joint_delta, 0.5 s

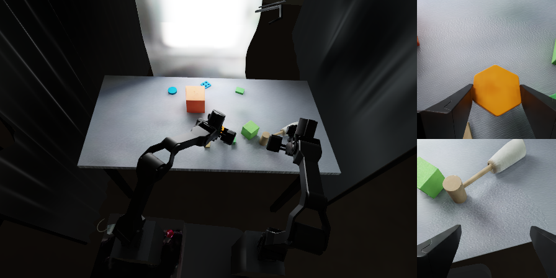R joints -11 84 64 -35 0 0, 372 -322 161, 56 -10 -82, -19 -98 -1, 69. L joints -32 128 89 -5 -8 -8, 504 -39 52, 67 -26 -70, -36 -93 1, 43. Camera -115 -21 929, 54 3 -84, 9 -100 3

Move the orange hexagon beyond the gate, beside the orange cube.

R500500500500500500501 L540703841366508511495
